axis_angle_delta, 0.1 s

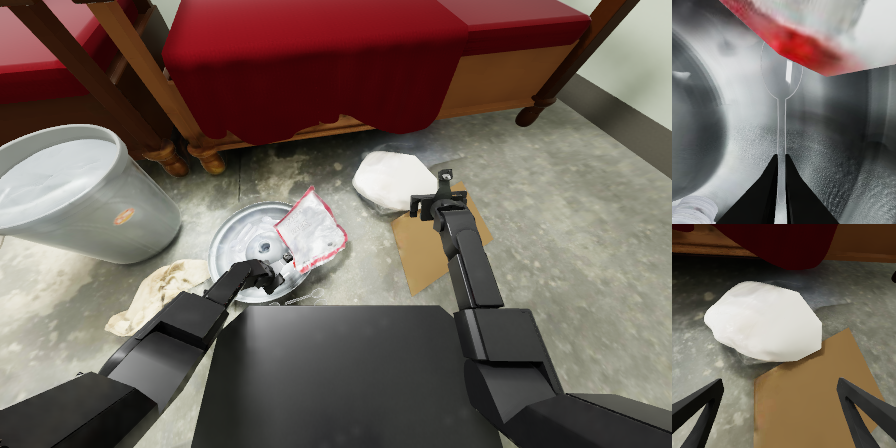R 603 -264 295, 84 -7 -54, 1 -99 14, 99. L 423 233 27, 13 -16 -98, -75 -66 1, 6. Base. Camera 218 25 815, 49 -1 -87, 0 -100 1

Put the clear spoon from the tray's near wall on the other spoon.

right position: 0.0 0.0 0.0
left position: -1.8 1.9 2.2; rotation: 0.34 0.80 0.50 1.7; gripper: 0.0
